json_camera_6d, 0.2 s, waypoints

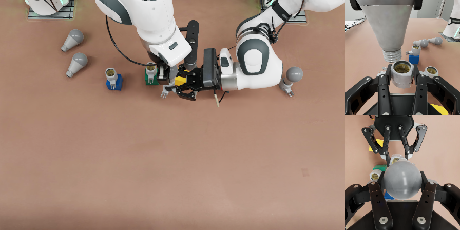R -15 -130 843, 10 31 95, -8 95 -30, 59. L -11 -110 950, -96 5 29, 5 -95 31, 45. Camera 1042, 1 -31 -95
{"right": {"position": [-0.015, -0.130, 0.843], "rotation": [0.992, 0.046, -0.120, -0.080, 0.950, -0.301], "gripper": 0.059}, "left": {"position": [-0.011, -0.110, 0.950], "rotation": [-0.287, -0.314, -0.905, 0.048, -0.948, 0.314], "gripper": 0.045}}

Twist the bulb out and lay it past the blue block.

{"right": {"position": [-0.103, -0.108, 0.855], "rotation": [0.936, -0.099, -0.337, -0.004, 0.956, -0.293], "gripper": 0.018}, "left": {"position": [-0.010, -0.113, 0.951], "rotation": [-0.287, -0.316, -0.904, 0.055, -0.948, 0.314], "gripper": 0.006}}
